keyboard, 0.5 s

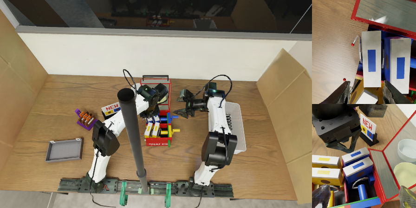R 120 751 469, -87 45 18, 20 -1 98, 72. L -29 819 456, -8 97 21, 96 2 28, 35. Camera 1008, 2 84 54, 100 -2 0

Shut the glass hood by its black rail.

R> a22 r43 w69 i22 e2 l24 x34 L> a58 f3 s27 i1 e3 x1
